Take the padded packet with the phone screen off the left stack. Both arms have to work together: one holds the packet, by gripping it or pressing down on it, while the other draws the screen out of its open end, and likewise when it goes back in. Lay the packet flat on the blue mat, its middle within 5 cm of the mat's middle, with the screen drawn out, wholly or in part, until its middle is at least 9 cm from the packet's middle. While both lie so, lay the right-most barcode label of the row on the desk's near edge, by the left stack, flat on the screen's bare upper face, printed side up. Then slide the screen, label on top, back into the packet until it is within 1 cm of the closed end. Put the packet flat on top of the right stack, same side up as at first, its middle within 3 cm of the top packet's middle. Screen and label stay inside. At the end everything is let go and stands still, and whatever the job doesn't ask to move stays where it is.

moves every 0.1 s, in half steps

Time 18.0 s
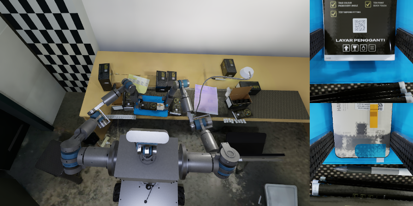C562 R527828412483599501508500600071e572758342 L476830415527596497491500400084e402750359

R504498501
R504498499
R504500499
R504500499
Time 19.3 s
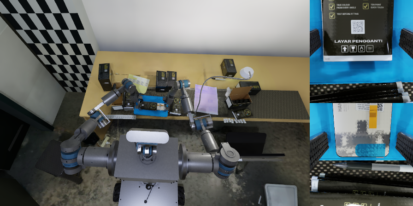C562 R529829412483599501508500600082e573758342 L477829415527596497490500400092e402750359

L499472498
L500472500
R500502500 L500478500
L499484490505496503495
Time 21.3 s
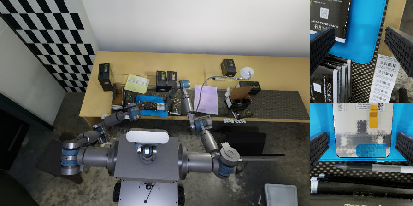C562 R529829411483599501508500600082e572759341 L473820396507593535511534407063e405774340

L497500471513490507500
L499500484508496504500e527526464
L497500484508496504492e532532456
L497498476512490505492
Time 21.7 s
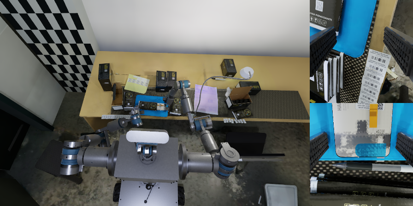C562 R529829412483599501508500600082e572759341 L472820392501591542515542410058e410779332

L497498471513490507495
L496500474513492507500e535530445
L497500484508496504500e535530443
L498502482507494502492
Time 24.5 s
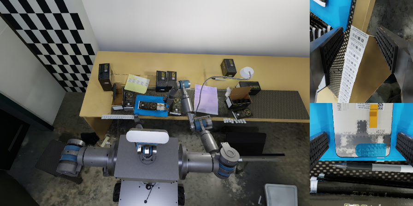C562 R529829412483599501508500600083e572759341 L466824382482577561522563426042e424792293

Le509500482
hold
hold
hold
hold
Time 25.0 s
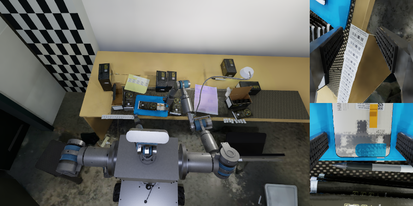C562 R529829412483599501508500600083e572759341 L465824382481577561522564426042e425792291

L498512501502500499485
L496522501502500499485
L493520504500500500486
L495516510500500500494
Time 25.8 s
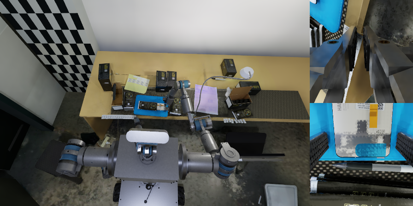C562 R529829412483599501508500600083e572759341 L464828383482577561522564426008e423793290

hold
hold
L500494500500500500492
L501486502500500500492
L499484504
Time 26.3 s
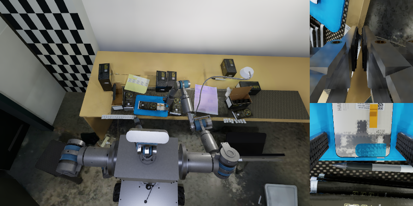C562 R529829412483599501508500600083e572759341 L464827383482577561522564426004e424792290

L497484505e515496500
L503476510e521494506
L510468512
L522466516
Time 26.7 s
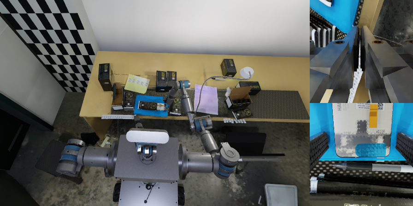C562 R529829412483599501508500600083e572759341 L466822385481577561522564427001e428791293

L531468520
L536468520
L536468520e531480547
L520482511e513488536
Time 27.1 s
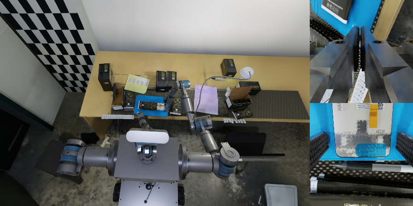C562 R529829412483599501508500600083e572759341 L472815389481577561522564427001e434788299

L503494503
hold
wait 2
L514500504500516500499
L524502509502532499499
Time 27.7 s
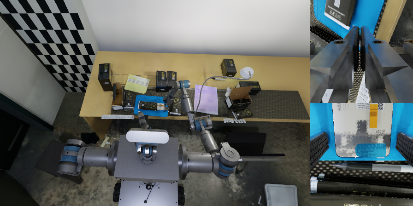C562 R529829412483599501508500600083e572759341 L475815390487577563516564425001e432788301

L526502511502534499499
L526502511502534499499
L514500506501520497499
L513500507500520500499
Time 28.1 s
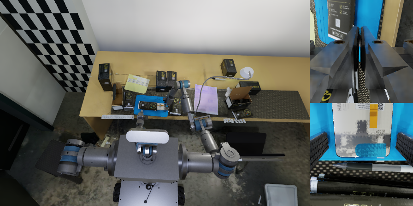C562 R529829412483599501508500600083e572759341 L479816391501576565500565424001e423791302

L524500509502532499499
L514500506501518497499
L514500506502518499499
L524500509502532499499
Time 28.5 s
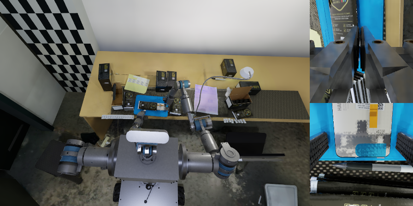C562 R529829412483599501508500600083e572759341 L484815393514575564486566426001e417792304

L513502507500520500499e485504492
L514500506500520500499e489504491
L525500507501530497499
L514502504501518497499
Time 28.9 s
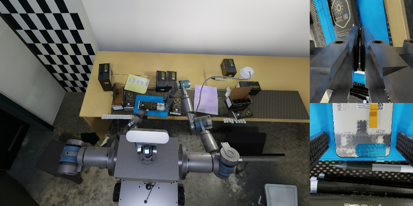C562 R529829412483599501508500600083e572759341 L488816394526575561473566430001e411792305

L514500506502520499499
L524500509502532499499e471498515
L513498507499518498499e492500500
L514500506499518498499
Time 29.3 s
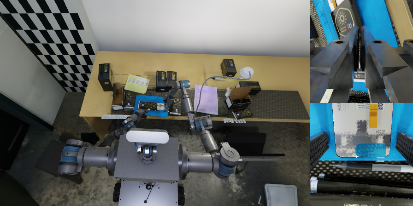C562 R529829412483599501508500600083e572759341 L491816396537574556462567436001e406792307

L524500509502532499499
L524498511501536497499
L526500509501536497499e467486535
L526500511502534499499e470484539
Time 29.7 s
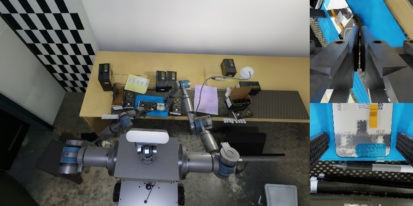C562 R529829412483599501508500600083e572759341 L497816397552573545447568450001e399789315

L528498510501534497499
L524498511501534497499
L524498511501534497499
L526498511501536497499
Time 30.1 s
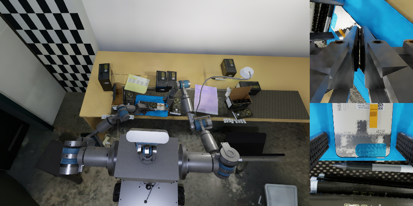C562 R529829412483599501508500600083e572759341 L504816399563572529436570468001e393783327

L524498511502534499499
L524500509502532499499
L526500511501530497500
L517498507499516498500
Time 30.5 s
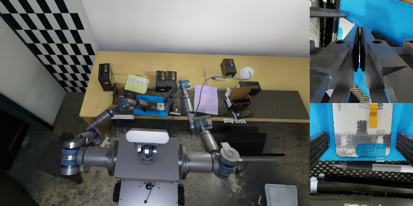C562 R529829412483599501508500600083e572759341 L508817401568571515431570484001e391775337

L514500506
L519504509e510490513
L521504508e512490513
L519504509
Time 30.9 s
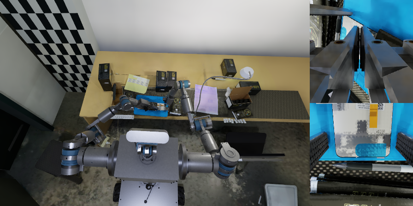C562 R529829412483599501508500600083e572759341 L512818403569571515431570484001e393773340

L517502507
L514502506
L512502505
L512502505
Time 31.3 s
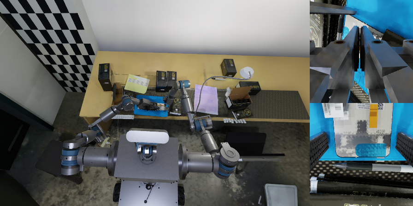C562 R529829412483599501508500600083e572759341 L515818404569571515431570484001e396773341

L510502505
L510502505
L509502503
L509500503
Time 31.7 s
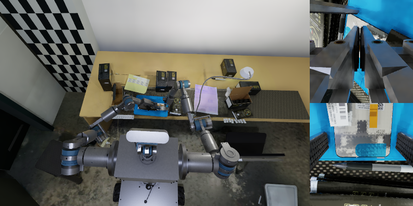C562 R529829412483599501508500600083e572759341 L517819405569571515431570484001e398773341

L508500504
L507502502
L507502502
L505500503
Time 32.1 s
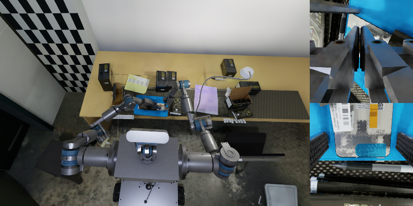C562 R529829412483599501508500600083e572759341 L518819406569571515431570484001e399772342

L505500503
L505500503
L505500503
L505502503
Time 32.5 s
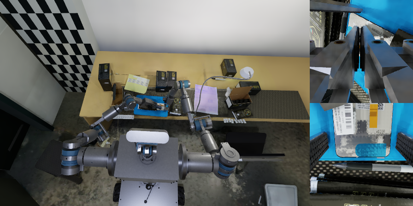C562 R529829412483599501508500600083e572759341 L519820406569571515431570484001e400772342

L504502501
L504500501
L505500503
L505500503
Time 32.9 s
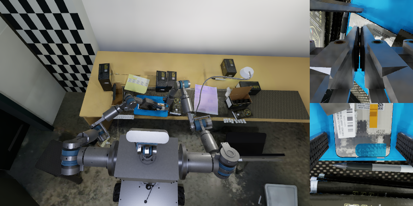C562 R529829412483599501508500600083e572759341 L520820406569571515431570484001e401772342

L504500501
L504500501
L503502503
hold
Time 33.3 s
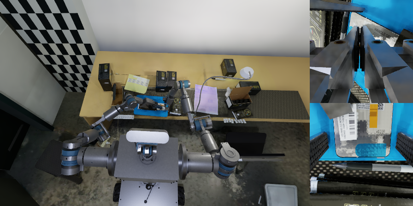C562 R529829412483599501508500600083e572759341 L521820407569571515431570484001e402772342

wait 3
L497504499
L497508499
L496510499
L496508499
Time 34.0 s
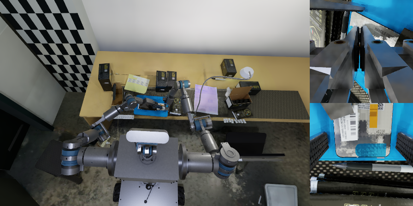C562 R529829412483599501508500600083e572759341 L521821407569571515431571485001e401772342

L496506499500500500514
L498502501500500500510
L500500500500500500507
hold
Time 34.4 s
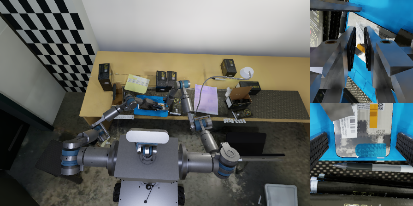C562 R529829412483599501508500600083e572759341 L520821407569571515431571485010e401772342

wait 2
L500506500
L500512500
L493506498
L484500497
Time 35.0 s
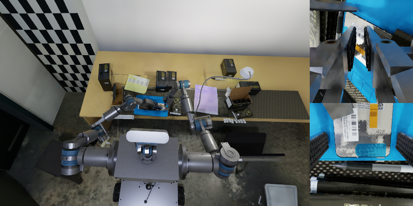C562 R529829412483599501508500600083e572759341 L519823407569571515431571485010e400772341

L480492496
L480482496
L479484500
L476488505
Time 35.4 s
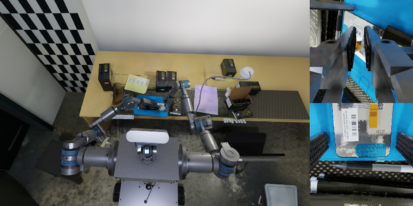C562 R529829412483599501508500600083e572759341 L515820406569571515431571485010e397773341

L475490506
L484494503
L483498505
L478500509
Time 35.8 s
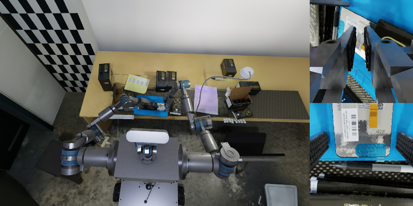C562 R529829412483599501508500600083e572759341 L511819407569571515431571484010e393772341

L474500512
L474500512
L480500510
L482500508
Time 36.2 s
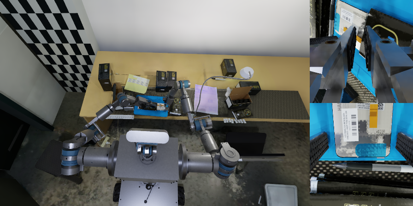C562 R529829412483599501508500600083e572759341 L506819409569571515431571485010e390771341

L480500508
L480502508
L482500508
L483500507
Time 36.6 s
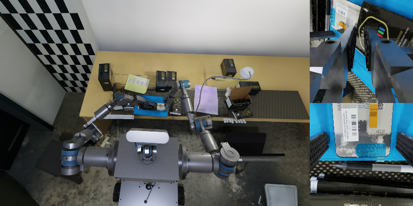C562 R529829412483599501508500600083e572759341 L502819411569571515431571485010e388771341

L485500507
L489500505
L491504505
L490506503
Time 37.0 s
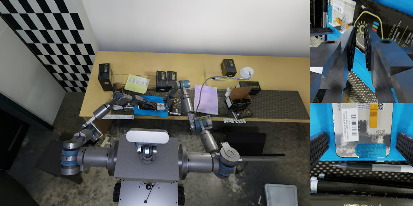C562 R529829412483599501508500600083e572759341 L499819412569571515431571485010e387770341

L490504503
L491504505
L493504504
L494502502
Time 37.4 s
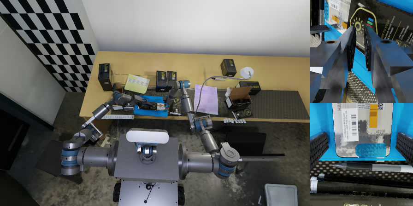C562 R529829412483599501508500600083e572759341 L498820413569571515431571485010e386770341

L496502501
L498504501
L498506501
L498506501
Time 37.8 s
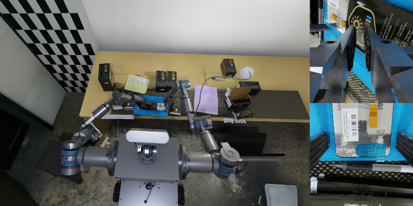C562 R529829412483599501508500600083e572759341 L497821413569571515431571485010e385770341

hold
L500504500
L500506500
L500504500
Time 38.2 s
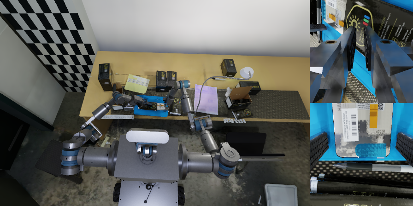C562 R529829412483599501508500600083e572759341 L497822413569571515431571485010e385770341

L500504500
L497504499
L497504499
L500504500
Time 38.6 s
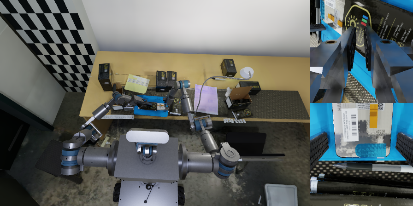C562 R529829412483599501508500600083e572759341 L497822413569571515431571485010e385771341

L498504501
L497504499
hold
hold
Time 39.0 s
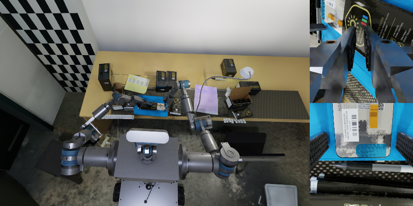C562 R529830411483599501508501600083e572759341 L497822414570570515431571485010e385771340

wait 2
R501500502
R501500504
R501502502500500500481
R500500500500500500481
R500500500500500500488
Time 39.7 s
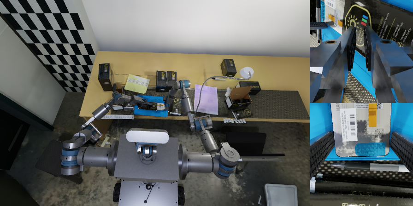C562 R529829412483599501509500600071e572759342 L497822414570570515431571485010e385771340

R500500500500500500493
R500500500500500500493
R500500500500500500493
R496496501
R490492501
R482494502
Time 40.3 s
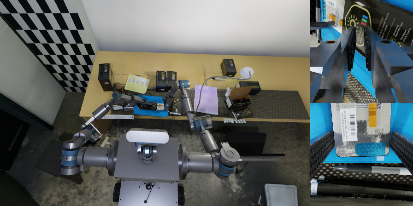C562 R527829412483599501509501600071e571758342 L497822414570570515431571485010e385771340

R477498501
R475498501
R476498503
R476498503
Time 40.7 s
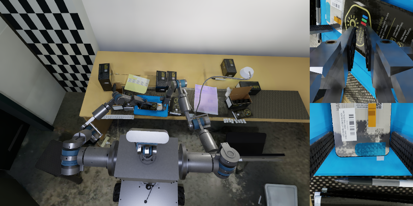C562 R523829412483599500509501600071e569756342 L497822414570570515431571485010e385771340

R476498503
R475498501
R475498501
R486500502
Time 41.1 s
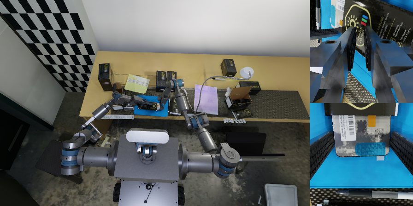C562 R518829412483599500509501600071e565753343 L497822414570570515431571485010e385771340

R488498502
R482498502
R484498503
R494500500500500500514
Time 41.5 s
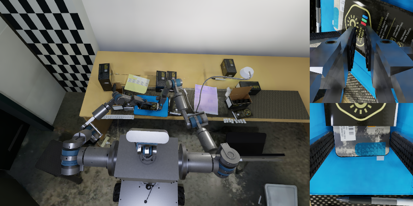C562 R515829413483599500509501600072e564752344 L497822414569570515431571485010e385771340

R500500500500500500509
R500500500500500500506
hold
hold
hold
